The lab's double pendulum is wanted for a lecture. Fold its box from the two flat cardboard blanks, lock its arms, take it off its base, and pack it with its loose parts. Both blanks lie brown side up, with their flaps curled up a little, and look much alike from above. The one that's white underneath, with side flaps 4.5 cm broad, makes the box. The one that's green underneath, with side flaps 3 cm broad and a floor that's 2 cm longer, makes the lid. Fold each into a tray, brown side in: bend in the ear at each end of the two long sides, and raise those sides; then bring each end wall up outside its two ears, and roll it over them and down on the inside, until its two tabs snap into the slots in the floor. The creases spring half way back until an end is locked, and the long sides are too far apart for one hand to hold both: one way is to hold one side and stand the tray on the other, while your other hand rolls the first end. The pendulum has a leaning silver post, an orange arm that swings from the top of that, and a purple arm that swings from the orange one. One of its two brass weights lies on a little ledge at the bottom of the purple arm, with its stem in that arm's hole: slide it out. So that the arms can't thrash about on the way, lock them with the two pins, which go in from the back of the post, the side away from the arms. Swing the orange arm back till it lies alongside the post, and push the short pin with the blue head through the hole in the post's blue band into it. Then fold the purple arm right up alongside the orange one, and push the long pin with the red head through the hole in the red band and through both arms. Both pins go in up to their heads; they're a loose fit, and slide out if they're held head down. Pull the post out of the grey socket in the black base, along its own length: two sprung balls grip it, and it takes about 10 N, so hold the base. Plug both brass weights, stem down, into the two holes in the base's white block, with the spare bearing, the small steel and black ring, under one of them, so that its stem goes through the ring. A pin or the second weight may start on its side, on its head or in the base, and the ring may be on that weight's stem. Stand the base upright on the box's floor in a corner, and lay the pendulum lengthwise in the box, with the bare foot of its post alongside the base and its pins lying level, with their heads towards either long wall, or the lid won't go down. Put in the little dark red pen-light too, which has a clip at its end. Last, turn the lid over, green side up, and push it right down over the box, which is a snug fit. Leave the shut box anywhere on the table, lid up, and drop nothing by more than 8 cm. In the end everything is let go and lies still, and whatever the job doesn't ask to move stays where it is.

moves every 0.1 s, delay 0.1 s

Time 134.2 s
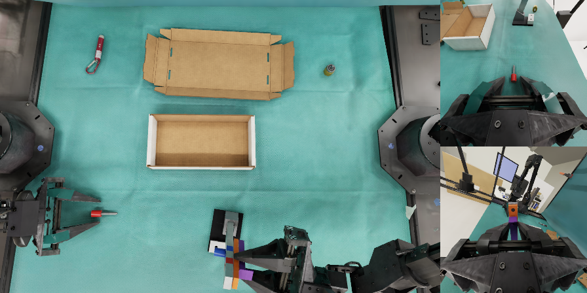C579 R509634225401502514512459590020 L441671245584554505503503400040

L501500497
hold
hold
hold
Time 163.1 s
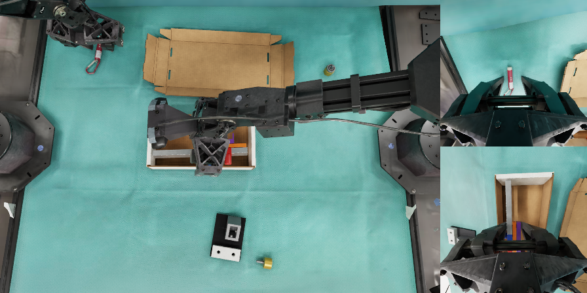C579 R491667279472595489496510599032 L432671345502598519600499490045

R508515502 L494504496
R507516502 L494503496
R507517502 L495502497
R506515502 L498501499
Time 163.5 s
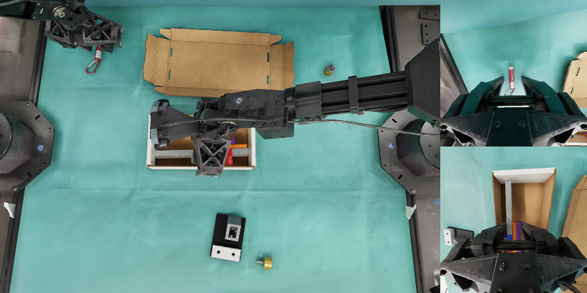C579 R492669280472596489497510599032 L431671344502598518600500491045

R506512502
R506509502
R506509501
R507510502
R507509502
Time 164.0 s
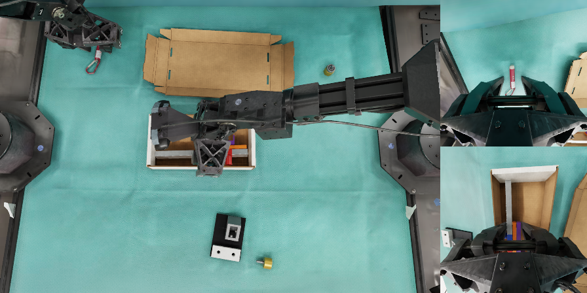C579 R492671280473596489497510599032 L431672344501598518600500491045

R505506502
R503504502
R501502501
R501502502
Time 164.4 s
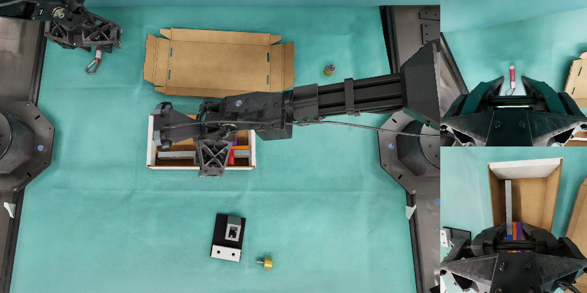C579 R493672279474596489497510599032 L431672344501598517600500491045

R501501501
R501502501
R501502500
R501502501
R502501501
R501502501
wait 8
R501501500500500500514 L501499500500500500460
R501502500500500500507 L500500500500500500460
R501501500500500500505 L500500500500500500470
R502502503 L501500500500500500489
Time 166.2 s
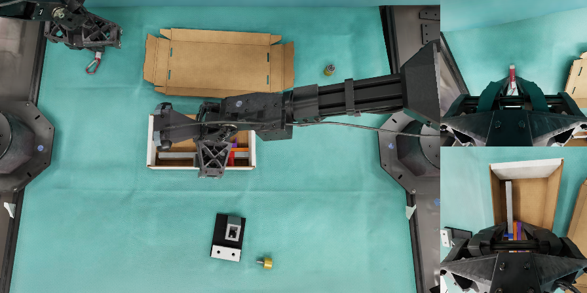C579 R493672279474596489497511599039 L431672344501598517600500491013

R501501503 L500500500500500500489
R501501502 L501500500500500500489
R502502502
R501501502
R501490503
R503479503
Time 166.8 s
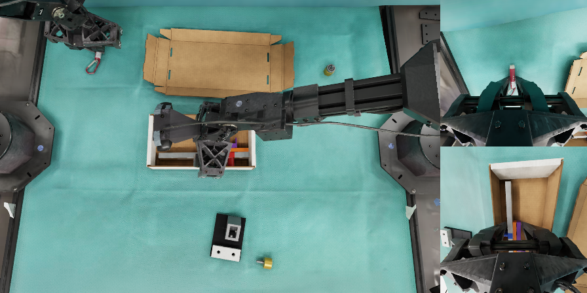C579 R493672279474596489497511599039 L431672344501598517600500491013

R508458504500501501500
R510437505499502503500
R526448516494512509500 L503478499501502500490
R542469527489521513500 L506458497501504500490
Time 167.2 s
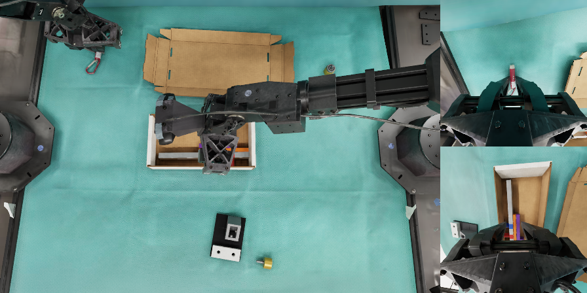C579 R499659281473596487501514599039 L430671343500599516600501491013

R549486537488532519500 L524451489504514498490
R551492539489538523500 L539457480507524497490
R552493536494540525500 L550471472506531499490
R552494536498541524500 L554481469504535502490
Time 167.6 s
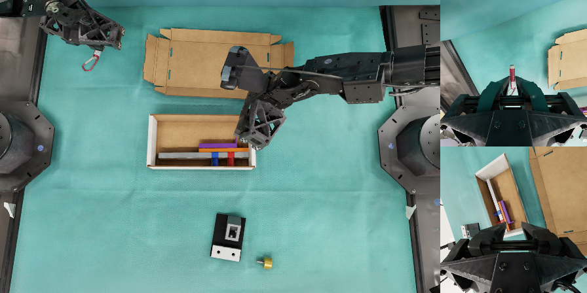C579 R517656295446584493537531587039 L440658336504598520595502468013

R554496538504540521500 L555489469504535504490
R556498539508539518500 L554494468503534506490
R556498540512537513500 L555496467504533506490
R558500540514538509500 L556496468504532506490
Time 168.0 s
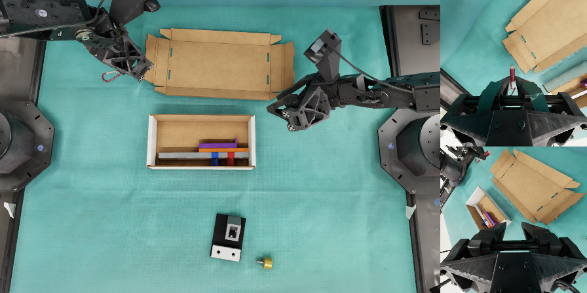C579 R536654310432568528565538566039 L458656325506598520573510432013

R558502542517538503500 L555497468504531505490
R556502542519536498500 L555496468505529504490
R556506538522534488500 L556494467505527503490
R556511535523534481500 L556495467505527503490
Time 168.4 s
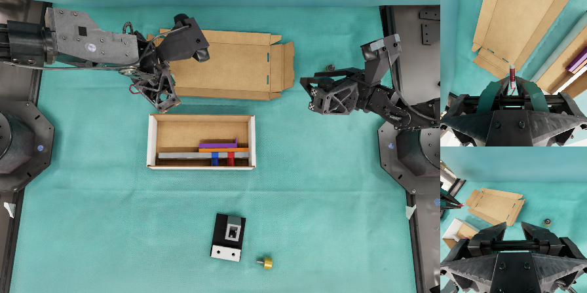C579 R557653326455556570589528536039 L477656313506597523543518411013

R552519526518525477500 L556495467505526502490
R546522519512517477500 L556494466506524501490
R527516510505508485500 L556493467506522499490
R513508504503503492500 L556493466506521499490
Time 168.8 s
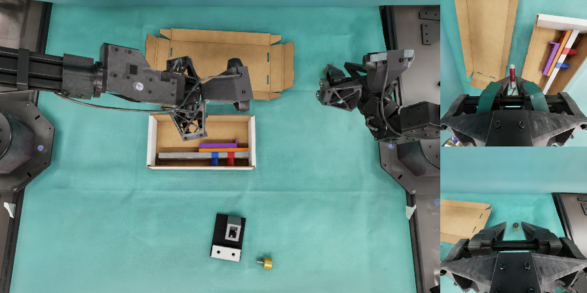C579 R573658333487550586599501514039 L495657302509596526513525404013

R504504501501500496500 L552493469504516496490
R502502501501499497500 L548495472502512495490
R502502500501499497500 L531493483501506495490
R501502500 L517491492500503496490
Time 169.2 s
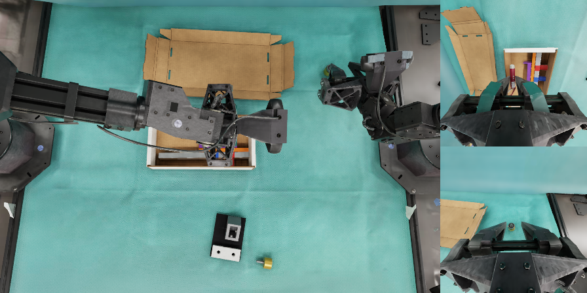C579 R574659333489549586599500513039 L510659292514595527498528404013

L508490499500501497490
L506490501
L505490500
L505490500
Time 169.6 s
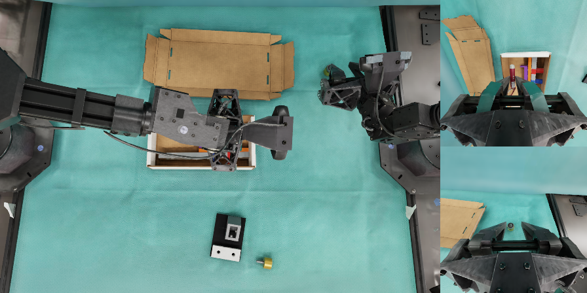C579 R574659333489549586599498513039 L511658292515595527498528404013

L504491501
L503491501
L502493500
L502493500
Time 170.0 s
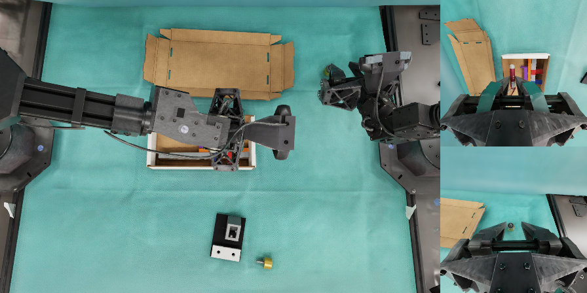C579 R574659334489549587599498513039 L512658292516595527498528404013

L501494500
L501495500
L500497500
hold
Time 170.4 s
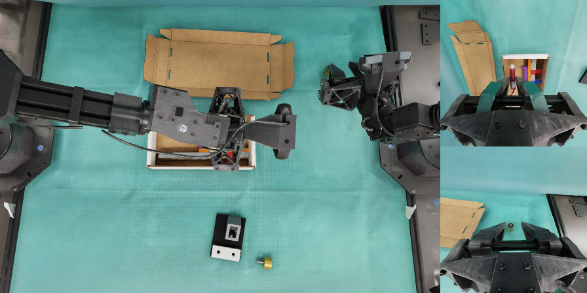C579 R574659334489549587599498514039 L512656292517595527498528404013

hold
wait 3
R496508503500500501507 L501511502500499500490
R493515505500500501507 L502519505500497500490
R496514505499500500505 L501520505
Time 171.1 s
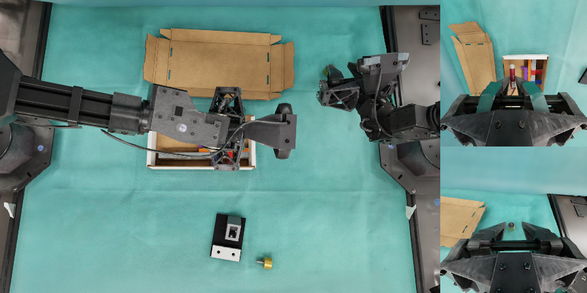C579 R573662334488549586599497515044 L513656292519594527499528404013

R496512506 L498527504500499503490
R495511506 L497529501500499503490
R496511506 L495529501500499503490
R497508506 L494528500501500504490
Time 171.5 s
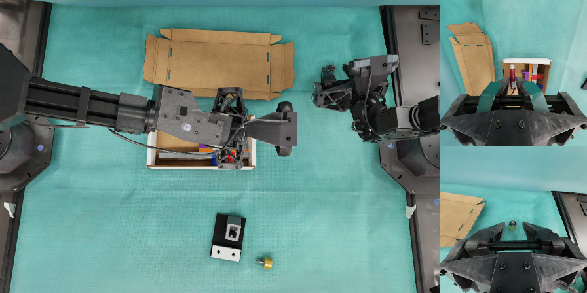C579 R572665335488550586599496516045 L514660293520594527500527404013

R498506505 L494526501501500504490
R499506504 L493526500500499504490
R499505504 L493524500500500503490
R499502503 L492523500500500504490
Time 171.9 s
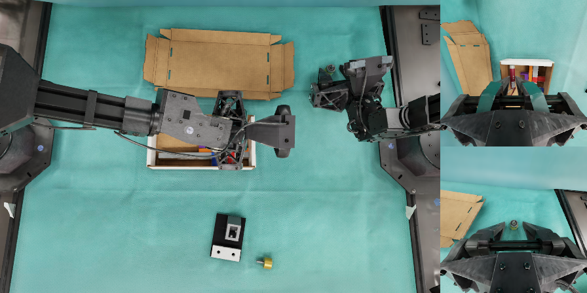C579 R571668335488550586599496517046 L514663293520594527500527404013

R500501503500502502500 L493524500501499504490
R501500503500502502500 L493522501501499504490
R500499503500502502500 L493519500500500503490
R501499503500503502500 L493516500500500503490
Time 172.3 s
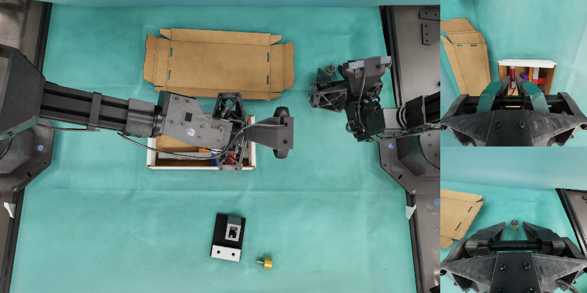C579 R571669336487550586598496517046 L514666293520594527500528404013

R501499502500503502500 L493515500500500504490
L493514500500500504490
L493514500500500503490
L494512500
